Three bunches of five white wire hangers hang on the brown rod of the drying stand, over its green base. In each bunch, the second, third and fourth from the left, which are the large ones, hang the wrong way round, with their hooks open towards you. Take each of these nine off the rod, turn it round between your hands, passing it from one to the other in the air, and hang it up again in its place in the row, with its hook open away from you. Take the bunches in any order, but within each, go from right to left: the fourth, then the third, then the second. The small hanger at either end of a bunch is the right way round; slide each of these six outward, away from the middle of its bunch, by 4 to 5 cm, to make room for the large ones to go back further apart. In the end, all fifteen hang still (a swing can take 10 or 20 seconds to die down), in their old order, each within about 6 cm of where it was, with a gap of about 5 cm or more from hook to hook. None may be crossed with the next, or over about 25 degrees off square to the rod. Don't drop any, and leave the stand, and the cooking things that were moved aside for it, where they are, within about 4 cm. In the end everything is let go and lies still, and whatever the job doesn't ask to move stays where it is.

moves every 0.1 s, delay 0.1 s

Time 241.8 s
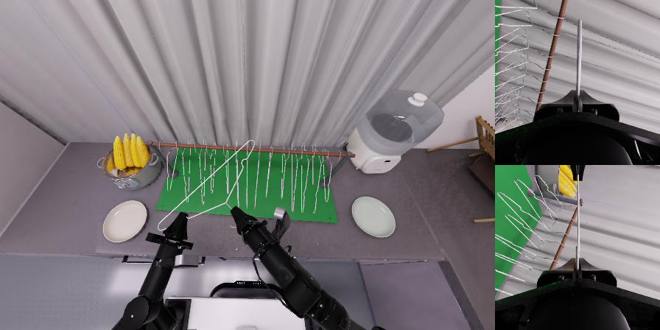C558 R491615288439521576470405502002 L453628288522493597468405500002

hold
hold
hold
L500501500500500501540
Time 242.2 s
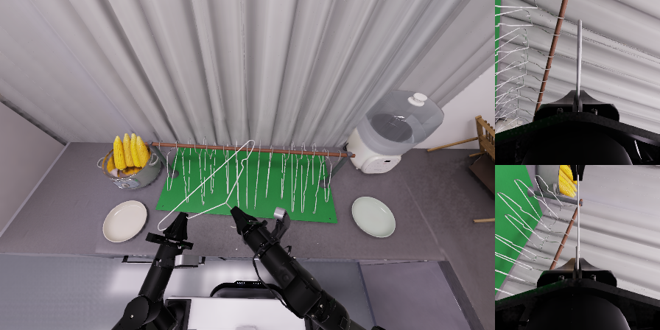C558 R491615288439522576469405502002 L453628288523493597467405500002

L500501500500500501540
L500500499500500501540
L500501498500500500528
L501500493500500500514
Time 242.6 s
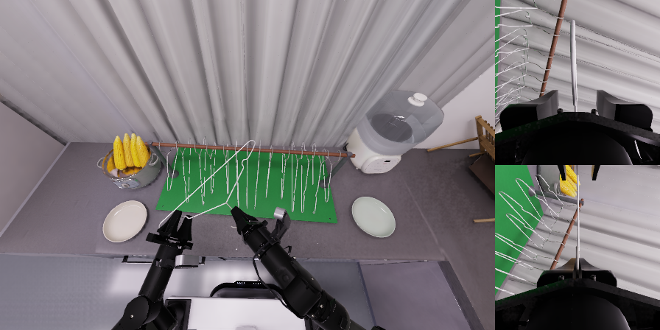C558 R492615288439522576469405503002 L453628288523493597469405500051

L502500489
L502499483
L502500480
L501501480
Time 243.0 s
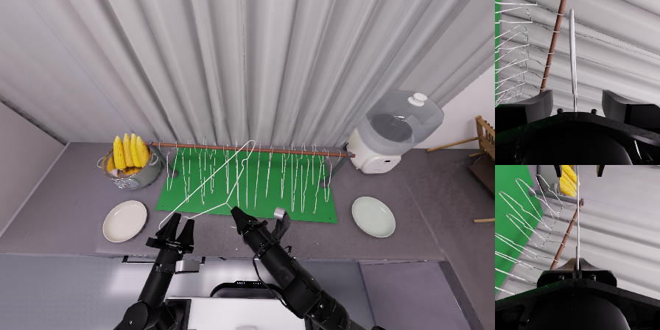C558 R492615288439522576469405503002 L455627283524492597468405500059

L501502481
L501502485
L501502488
R500499500506498494499 L500502493
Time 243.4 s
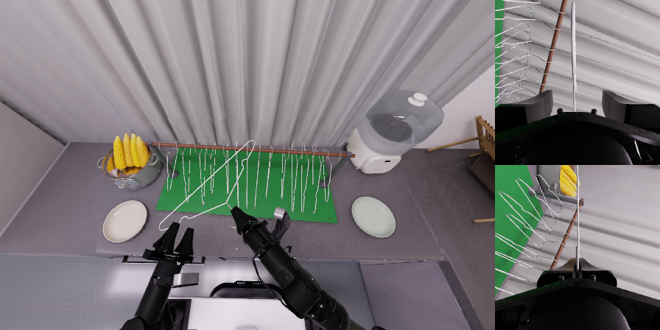C558 R491615288439522576469405503002 L455627278523493597467406501059

R500499500512496487499 L501501495
R501500500524493471499 L501501498
R501501501532492459499 L502501499
R502502502540490449499 L502500499
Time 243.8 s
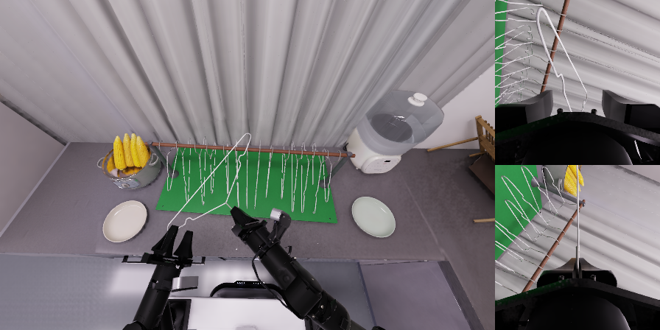C558 R491614288439521576452414485002 L455627276522494597466406502059

R502503502544489444499 L502500499
R501502502547488440499
R501502502547488440499
R501502501547488440499
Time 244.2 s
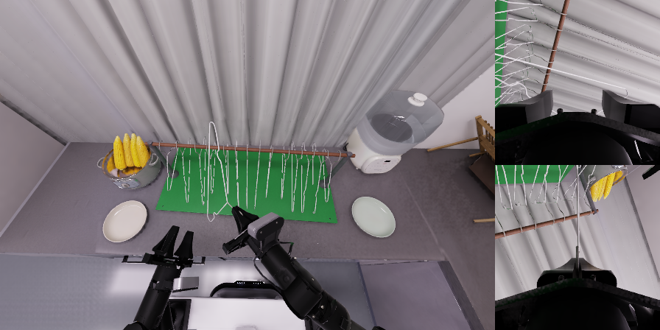C558 R491614287440520577421474445002 L455627276522494597468405501059

R501502501547488440499
R501502501547488440499
R500502501547488441499
R500502501546488442499
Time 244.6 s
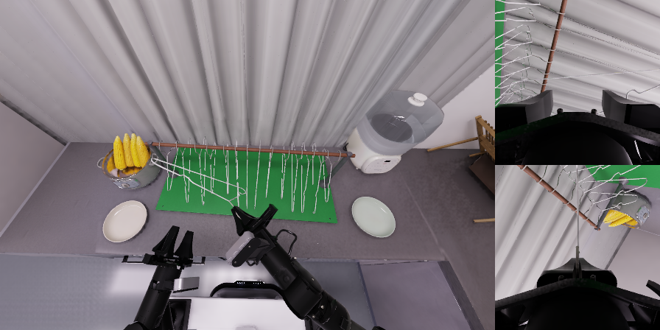C558 R491614287439518577449566445002 L455627276522493597468405500059

R500502501545489442499
R500503501541490448499
R500503500536491453499
R500503500526493466499 L501500501
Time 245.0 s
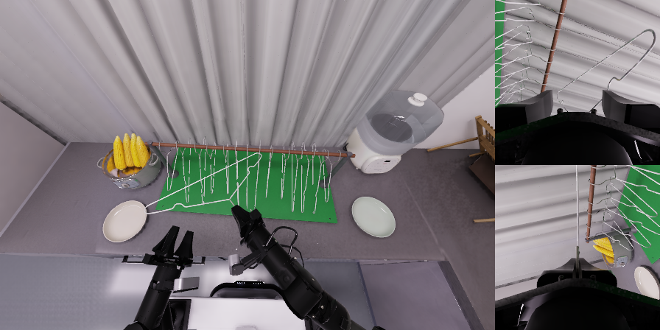C558 R491615287439517577502598480002 L455627276522493597468405500060

R500504500518495476499 L501500502
R500504500508498488499 L501499505
R500504500502499495499 L502498507
R500504501 L504496510501501500500
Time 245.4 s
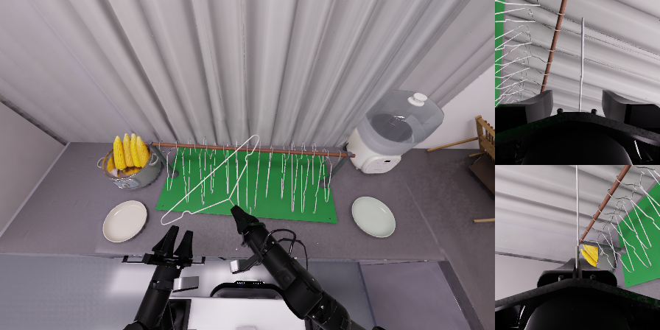C558 R491615287438517577529596503002 L455627276522493597468405500060

R500504501 L505494513502502500500
R500504500497500501499 L505494517502503500500
R500504500497500502499 L504493520502503500500
R500504501497500502499 L503494520501503499500
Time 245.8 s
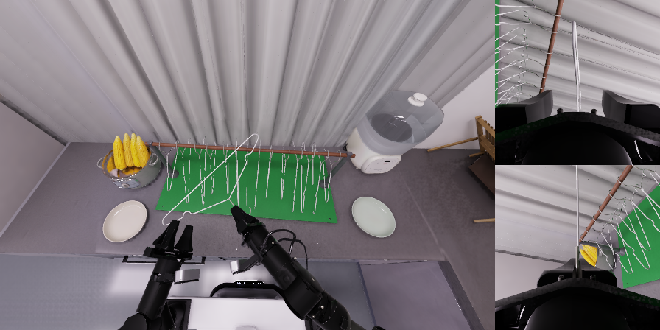C558 R491615287438517577531595504002 L454626281522491597471404498060

R501504501497501501499 L501495520500503498500
R501503501 L500496517500502497500
R500503501 L500496515500502497500
R500502500 L499493510500501496500
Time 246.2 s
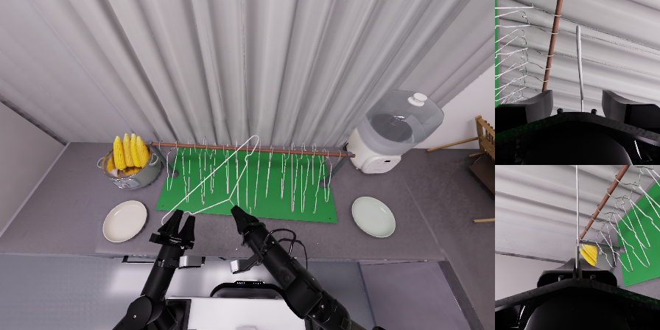C558 R491615287438518577529596501002 L455628288523492597474404498060

L499493507500501495500
L498493503499501495460
L496493502499500494460
L497493500499500494460
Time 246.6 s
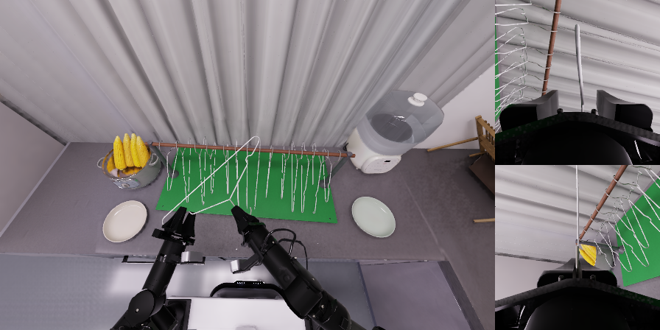C558 R492616287438518577529596500002 L456627290526491596475403498026

L497494500499500494474
L497494500499500494489
R499498500 L497495500499500494500
L497496500499499496500
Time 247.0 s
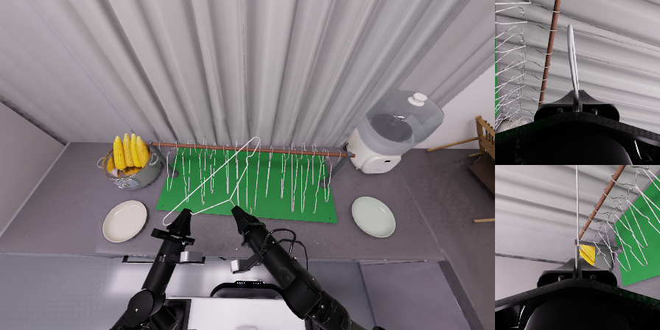C558 R492616287439519577529596500002 L456627290526491596473404498002

L498496500500499497500
L498497500
L497498500
L497498500
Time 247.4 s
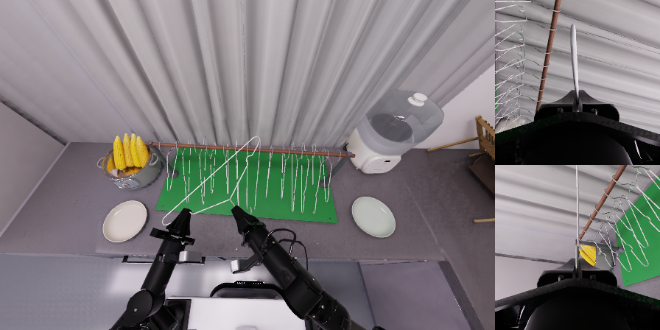C558 R492616287439519577529596500002 L456626290526491596472404499002

L497498500
L498499500
L498499500
L497499500
L497500501
L499500500
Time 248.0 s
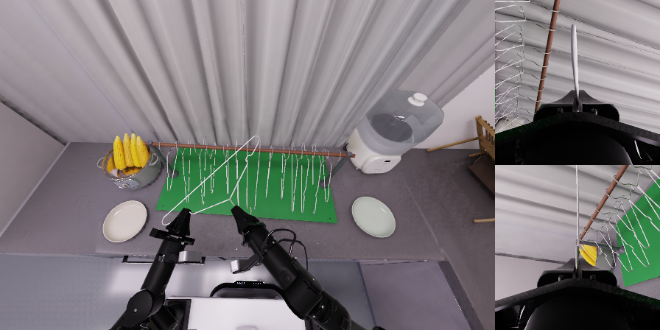C558 R491615287438518577529596501002 L455626290525491596471404498002

hold
hold
hold
hold
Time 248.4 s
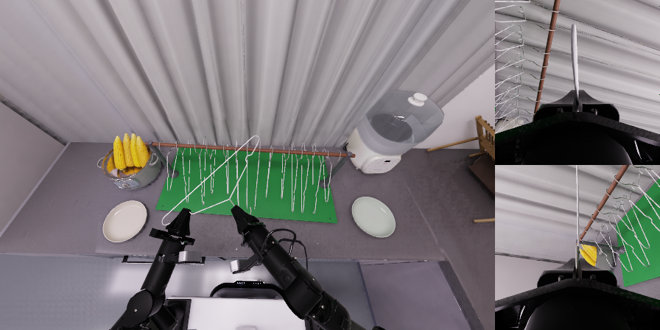C558 R491615287438518577529596501002 L455626290525491596471404498002

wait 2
R500501500500500500540
R500501500500500500540
R502501498500500501540
R503501496499500501528 L504500499500502502499
R508499490499500501514 L504500499500502503499
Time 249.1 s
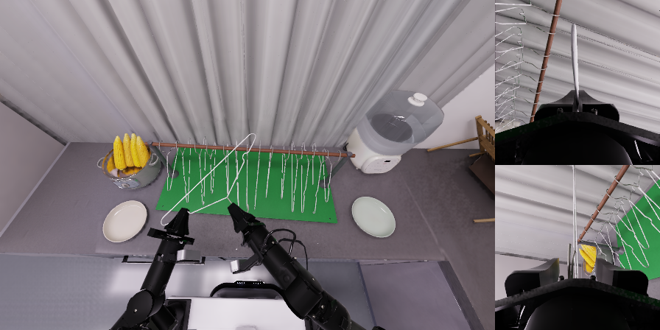C558 R491616287438518577530595501050 L454626290523491597468405498002

R514496483 L504500499500502502499
R521495477 L500503499499501500499
R524495474 L496506499498499499499
R524497476 L489511496496496494499
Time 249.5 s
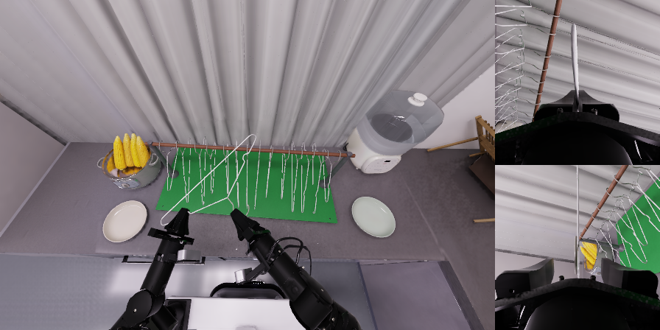C558 R495614281437517576529596502059 L454626290523492597470405499002

R522499478 L482517493493494491499
R515502486 L471525488490490486499
R510504492 L465530484488488483499
R505506498 L460534480487486480499
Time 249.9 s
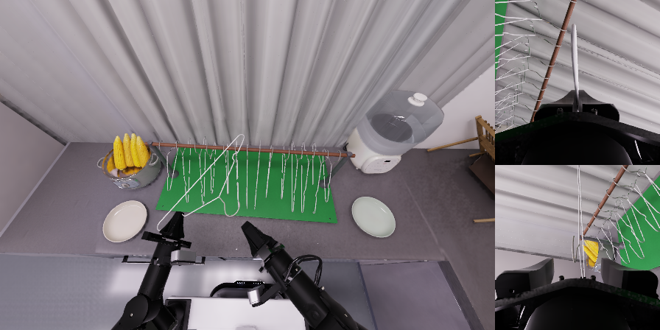C558 R502611273437516576528596503059 L446631287512497599457410503002

R502507501498502498500 L457536479486484478499
R501507502 L460536480485484478499
R501506503 L464535482485484479499
R500505503 L477533487485487478499
